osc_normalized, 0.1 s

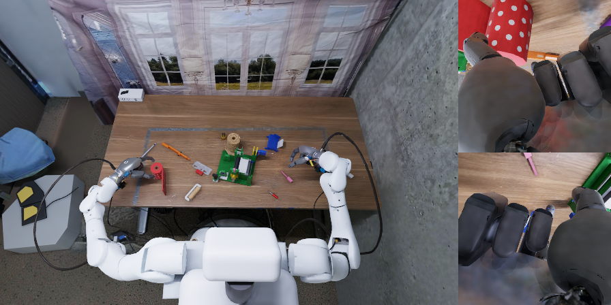R 474 -269 181, -21 39 -90, -85 37 37, 31, tips -66 -140 233, -63 -180 234, -26 -135 139, -12 -144 129, 5 -151 122. L 483 422 71, 9 -49 -87, 99 15 1, 75, tips -79 126 218, -80 215 217, -32 147 125, -13 153 117, 9 153 118. Camera -107 31 1335, 48 0 -88, 1 -100 1

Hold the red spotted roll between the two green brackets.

[0.000, 0.000, 0.000, 0.000, 0.000, 0.000, 0.34, 0.000, 0.000, 0.000, 0.000, 0.000, 0.000, 0.000, 0.000, 0.000, 0.000, 0.000, 0.000, 0.000, 0.000, 0.000, 0.004, -0.018, -0.031, 0.000, 0.000, 0.000, -0.65, 0.000, 0.000, 0.000, 0.000, 0.000, 0.000, 0.000, 0.000, 0.000, 0.000, 0.000, 0.000, 0.000, 0.000, 0.000]
